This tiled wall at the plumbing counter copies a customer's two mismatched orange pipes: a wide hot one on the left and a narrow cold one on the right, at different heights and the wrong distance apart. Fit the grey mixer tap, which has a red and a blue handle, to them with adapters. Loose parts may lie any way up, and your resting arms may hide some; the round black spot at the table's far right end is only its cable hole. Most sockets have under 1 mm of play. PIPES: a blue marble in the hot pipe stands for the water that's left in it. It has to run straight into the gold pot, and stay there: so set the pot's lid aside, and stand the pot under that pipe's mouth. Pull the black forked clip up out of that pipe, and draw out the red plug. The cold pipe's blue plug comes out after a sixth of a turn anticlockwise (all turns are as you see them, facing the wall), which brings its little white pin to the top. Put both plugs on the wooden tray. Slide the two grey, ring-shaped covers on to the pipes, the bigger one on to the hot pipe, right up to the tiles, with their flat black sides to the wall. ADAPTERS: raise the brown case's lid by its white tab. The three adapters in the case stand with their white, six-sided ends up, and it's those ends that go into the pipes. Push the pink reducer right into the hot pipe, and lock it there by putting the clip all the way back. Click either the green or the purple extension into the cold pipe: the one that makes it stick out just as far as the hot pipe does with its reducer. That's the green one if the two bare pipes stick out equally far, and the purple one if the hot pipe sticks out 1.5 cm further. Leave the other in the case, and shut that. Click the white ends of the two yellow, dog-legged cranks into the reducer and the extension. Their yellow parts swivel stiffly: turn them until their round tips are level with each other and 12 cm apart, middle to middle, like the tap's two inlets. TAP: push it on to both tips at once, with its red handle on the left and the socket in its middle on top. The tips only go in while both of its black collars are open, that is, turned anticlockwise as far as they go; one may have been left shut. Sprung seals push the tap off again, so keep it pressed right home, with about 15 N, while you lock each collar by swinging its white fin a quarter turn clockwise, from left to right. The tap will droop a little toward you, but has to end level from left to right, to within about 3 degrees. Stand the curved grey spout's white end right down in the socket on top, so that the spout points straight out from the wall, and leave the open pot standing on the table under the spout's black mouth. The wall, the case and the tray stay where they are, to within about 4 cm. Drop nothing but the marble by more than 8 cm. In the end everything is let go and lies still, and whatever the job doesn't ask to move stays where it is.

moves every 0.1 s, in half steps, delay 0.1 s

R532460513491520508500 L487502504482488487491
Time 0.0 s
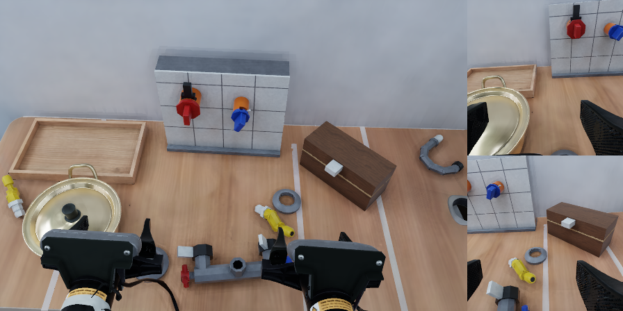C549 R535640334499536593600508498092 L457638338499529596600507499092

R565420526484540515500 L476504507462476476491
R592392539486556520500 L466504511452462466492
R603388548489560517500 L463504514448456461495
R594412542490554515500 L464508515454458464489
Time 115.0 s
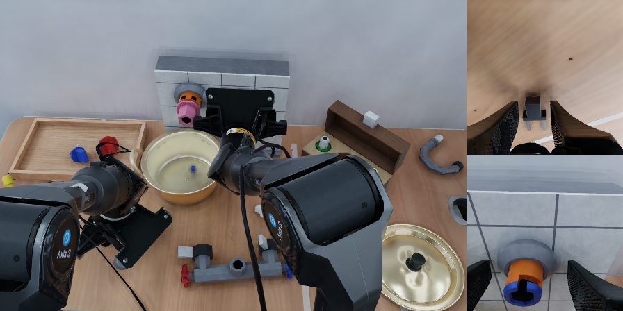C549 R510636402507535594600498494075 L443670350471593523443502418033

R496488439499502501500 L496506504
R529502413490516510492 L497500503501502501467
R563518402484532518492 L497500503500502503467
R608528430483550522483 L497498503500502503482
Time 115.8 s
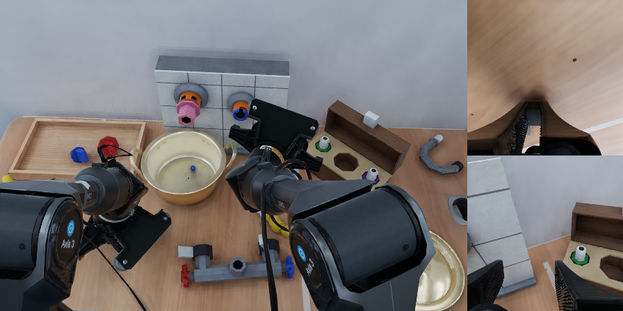C549 R535642387535548581590508456045 L442671350471593523442502418014

R627554544480538486486 L500464500
R582538529486524489493 L500448503
R541520510492512494500 L500440500
R513506499 L501458499
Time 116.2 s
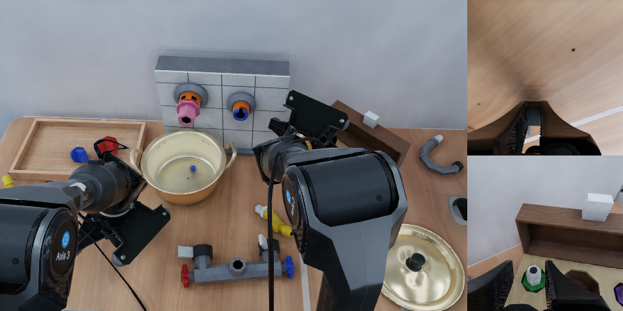C549 R550648392550551570582498443032 L442665351471593524442502419014

L500476497
R501502496 L500488497
R500502497 L501490499
L500490500
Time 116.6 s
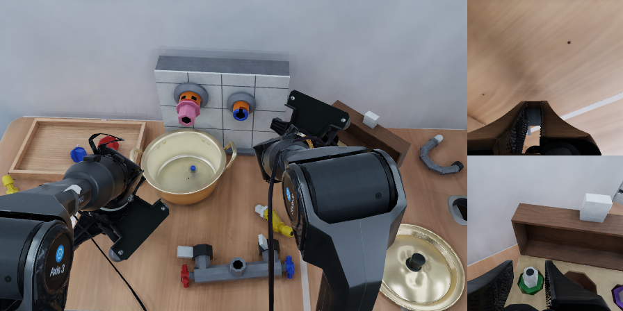C549 R550648392550552569582498442032 L442664351470593523442502419014

L500490500
L500492500
L500494500
hold
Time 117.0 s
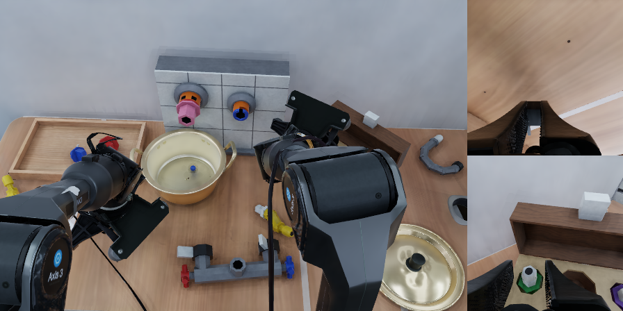C549 R550648392551552569581498442032 L442663351471593523442502419014

hold
hold
hold
L511482517519478487490
L522464534536458473490
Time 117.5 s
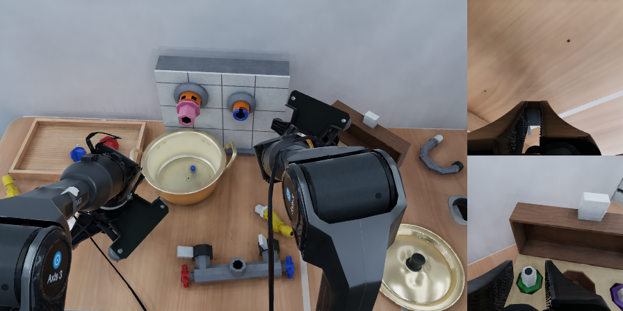C549 R550648392551552569581498442032 L442662351471593524443504418014

L531448546548440461490
L535442550553436457490
L533438551553436451490
L533434551551436450490
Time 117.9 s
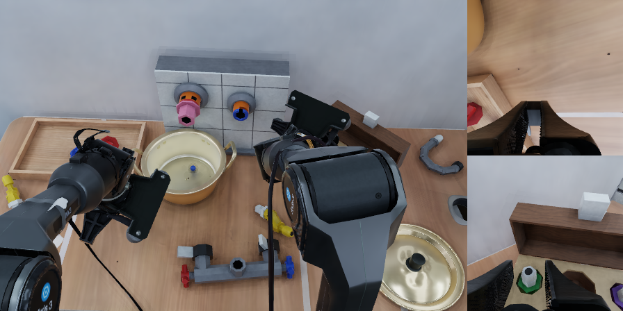C549 R550648392551552569581498442032 L447654357479589540478535409014

L533428551551438447490
L533422548551438444490
L542416557549440441490
L550410566546440438490
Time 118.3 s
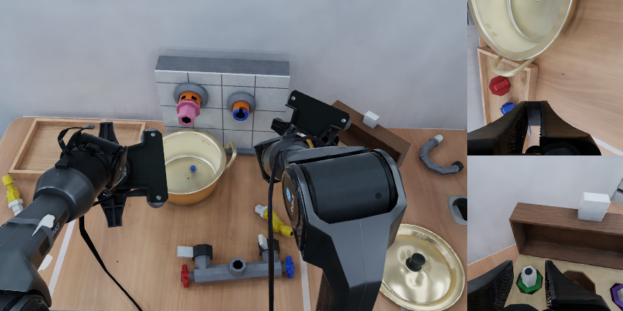C549 R550648392551552569581498442032 L452642365485581556523558422014

L563404573544442434490
L570400574543444433490
L574400570540448430490
L576404566536452428490
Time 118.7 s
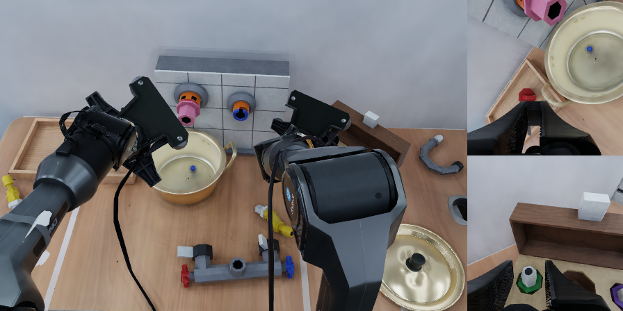C549 R550648392551552569581498442032 L462626376491570571567557452014

L576412571533456425490
L574414579535458424490
L576422588535464421490
L578426597535468418490
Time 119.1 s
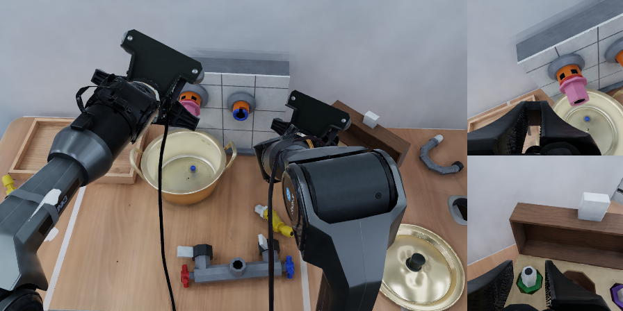C549 R550648392551552569581498442032 L473611388496558581594529483014

L564466577526480438490
L550504554519490456490
L534518529510498479490
L525516514504502490490
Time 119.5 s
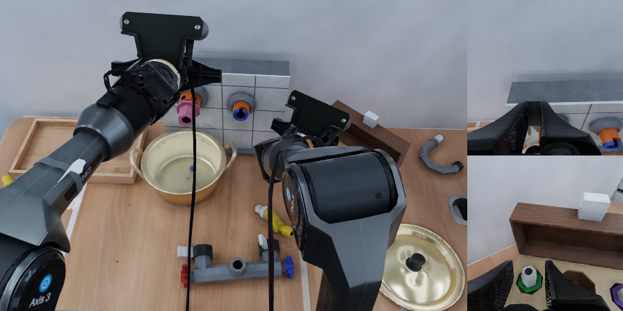C549 R550648392551552569581498442032 L478607398501548588600503498014

L521510507503506497490
L518508504501506499490
L520510503501506499490
L518510504500506500490
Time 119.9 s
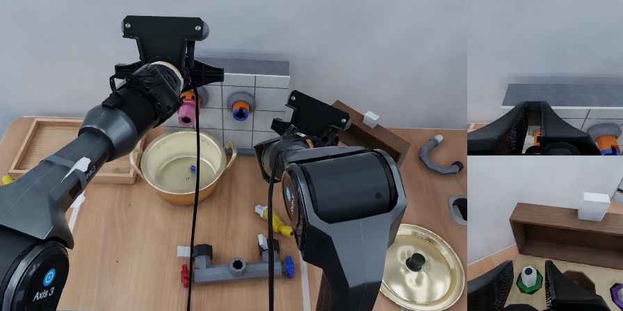C549 R550648392551552569581498442032 L479607399501547588600502498014

L514508503
L510506502
L506502500
hold
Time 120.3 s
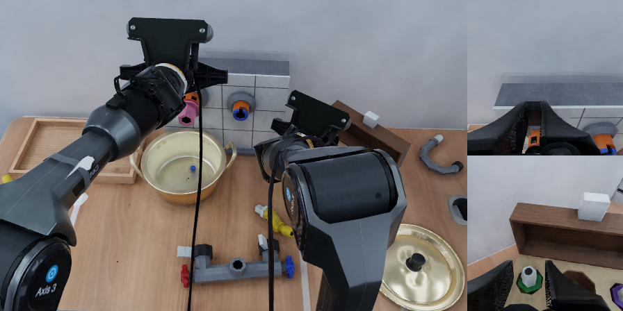C549 R550648392551552569581498442032 L481609399503547588600502496014

hold
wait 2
L500506500
L500512500
L503512500
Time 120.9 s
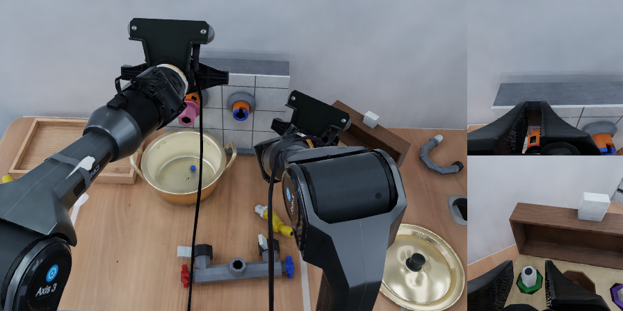C549 R550648392551552569581498442032 L481609399503547588600503495014

L503514500
L503514500500502500490
L501512501
L500512500
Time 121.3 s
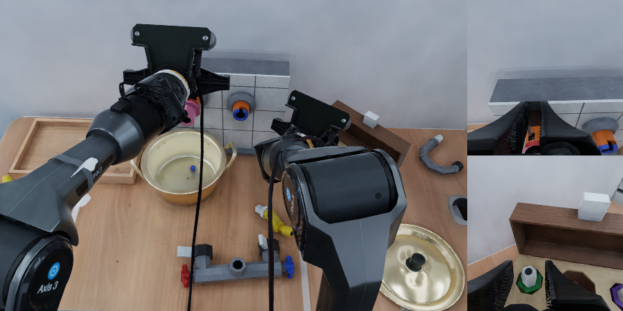C549 R550648392551552569581498442032 L482612399504547588600503494014

L497514500
L496514501
L496516501
L496516501
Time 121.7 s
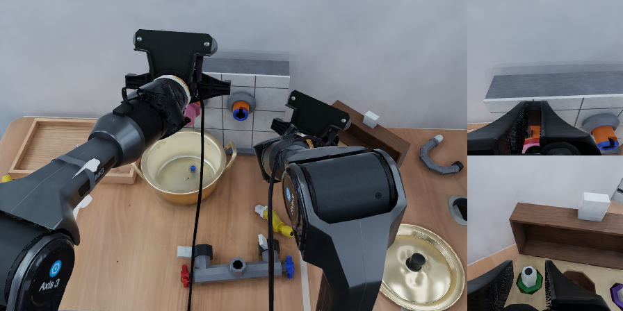C549 R550648392551552569581498442032 L482614399504547588600503493014

L496514501
L496516501
L496518501
L499518501
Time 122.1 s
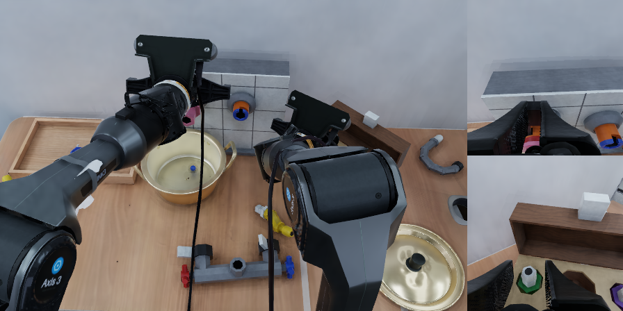C549 R550648392551552569581498442032 L482616399504547588600504494014

L497516500
L496516501
L496514501
L496516501
